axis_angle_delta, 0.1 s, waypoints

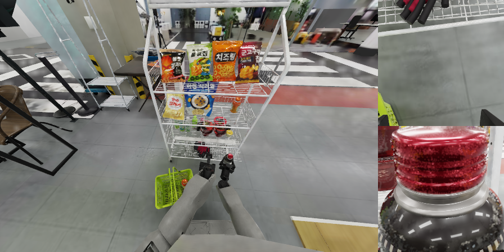R 552 -256 -470, 92 -39 8, -40 -92 0, 65. L 491 -73 -450, 58 -15 -80, -22 -98 2, 61. Base. Camera 159 61 346, 68 0 -73, 0 -100 0

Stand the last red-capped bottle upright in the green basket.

right position: -0.1 0.4 -1.2; rotation: -0.49 -0.48 0.73 0.8; gripper: 2.5
left position: 0.4 -0.5 0.4; rotation: 0.50 -0.14 -0.86 1.2; gripper: 6.2
base: 0.0 0.0 0.0
